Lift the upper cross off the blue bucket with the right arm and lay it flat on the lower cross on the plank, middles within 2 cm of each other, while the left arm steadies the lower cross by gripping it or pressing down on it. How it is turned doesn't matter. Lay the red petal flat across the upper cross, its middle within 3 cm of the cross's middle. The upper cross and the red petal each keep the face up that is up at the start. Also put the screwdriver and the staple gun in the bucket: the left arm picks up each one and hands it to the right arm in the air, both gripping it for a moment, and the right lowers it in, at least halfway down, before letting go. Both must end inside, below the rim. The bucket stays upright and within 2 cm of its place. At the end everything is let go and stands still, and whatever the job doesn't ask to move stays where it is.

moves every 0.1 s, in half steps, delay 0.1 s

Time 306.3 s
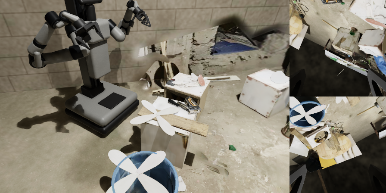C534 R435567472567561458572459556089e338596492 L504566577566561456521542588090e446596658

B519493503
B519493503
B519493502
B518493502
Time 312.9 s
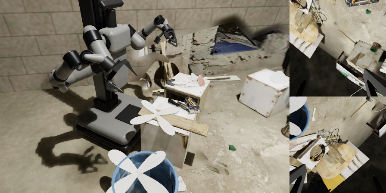C534 R480591411576562479565434538089e383612454 L547589535548560436528559576078e474608612

R493536467514504492500 L506534499492510507500e505524488
R495548462518504492500e516526507 L510542497490514508500e509528484
R492562452523508492500e521532509 L514550497488514507500
R493532467512506493500 L511524499490508503500
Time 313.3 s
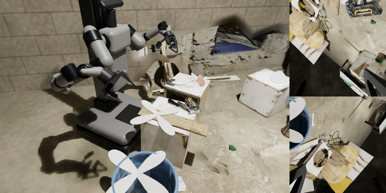C534 R479600404578560484562426527089e384616456 L549599534539558429531565570078e474612610

R493532467512504493500 L510530497491510505500
R495542462518504490500 L511540496489514506500
R493560449525506491500e522522499 L513554495489516509500
R494536469514504492500e522522499 L509528500490510503500
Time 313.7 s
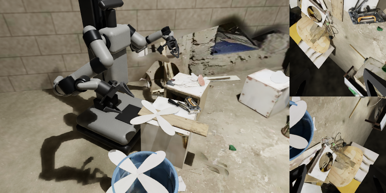C534 R478609397581558488559421515089e386619456 L550607533530555422533571562078e476615608

R496532468512504493500 L510526497490510503500
R495540462516504491500 L511536494489512506500
R493560449522508490500 L512552493489514509500
R496536468513504495500 L510528497493510504500
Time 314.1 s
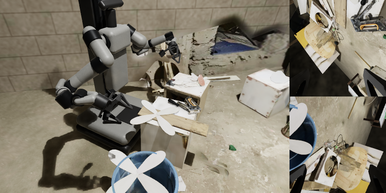C534 R476618389584554492554416503089e390622455 L552615532520551416535576555078e479618605

R500530470512504493500 L507524492495510503500
R500540463518504490500 L504528486496514502500
R496558452525506491500 L504542482496518505500e529504486
R499558453526510493500 L501538472502520504500e536492494
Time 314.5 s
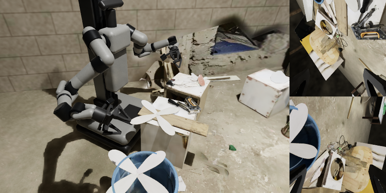C534 R475628382586550496550414490089e392623453 L553623530511549413537579549078e483621601

R506550453526514493500 L492540461512524500500
R507530471516510496500 L493522472511516499500
R510522476517516498500 L494516469511516499500e533474509
R519522476522522499500 L490526457517520498500e547460515
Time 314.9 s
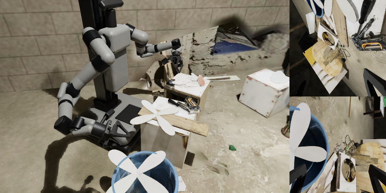C534 R476637375588548497546415472089e396623450 L552630524499553415542577548078e490620600

R528528480528526501500 L483536445523526496500
R526532486529526502500 L485528444522528495500
R526528486529526502500 L488528445522526495500
R526530486530526504500 L492526448522526495500e572442490
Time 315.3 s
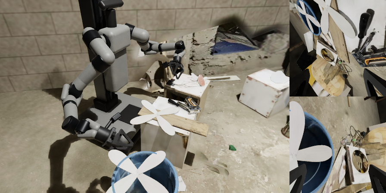C534 R480642370586549490538423449089e398626452 L547637513484564425551570549078e500613600

R523528487527526508500 L494530451522524495500e573440483
R518524492526524511500 L495526453521524493500
R512522498524524514500 L489520456522522490500
R505524502524522519500 L479518457522522490500e551460460
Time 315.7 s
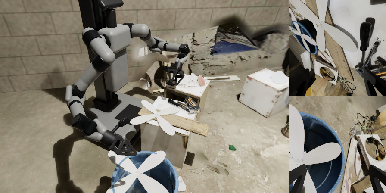C534 R484648368581557485531437428089e400628454 L543645504474575440561561550078e513604595

R501522506523522521500 L463516470524518489500e541444480
R498522508522522524500 L459514479526512486500
R499520510522520524500 L448508492528510485500
R498520508522520524500 L439504493527512483500
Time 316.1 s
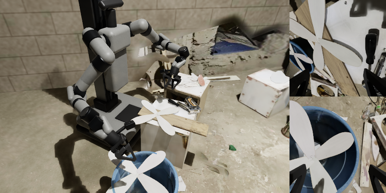C534 R483653368568571483526455414089e401629454 L534650498472586458571548552078e520596590

R499508503510510515500 L467500498516506487500
R502504504510510515500 L466500496517506489500
R497514506519516522500 L451508498525508486500
R503508505513510516500 L460504497516508491500
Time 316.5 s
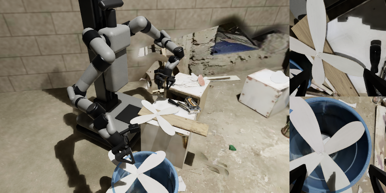C534 R482657370556582486520470407089e402628451 L524652498478594474577533554078e523590588

R503502501510512515500 L464498488512506489500
R495514503516518521500 L451504490522506486500
R501508506512510514500 L450502493516508491500
R500500500509510513500 L463496486511508491500
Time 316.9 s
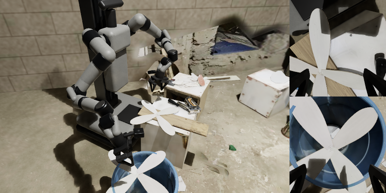C534 R482661371545589490514483402089e404625446 L513654498484598488582520554078e525588584

R496508500513514516500 L469502494517504489500
R501508502513512516500 L450506493517508493500
R498502496508506510500 L476500493509504495500
R496500497505506509500e497474474 L485500494506502494500
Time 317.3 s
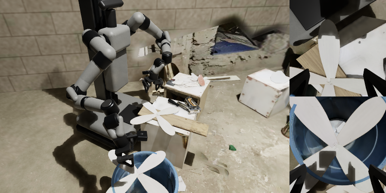C534 R482662372536593495508492401089e406621440 L505655497489599498585511551078e527588578

R496504500507508508500e497472474 L485504497508502493500
R498506501507506508500 L476504497509504495500e511480474
R498502496504506507500 L481500495507502496500e514470472
R501500497503504505500 L493498495504502495500
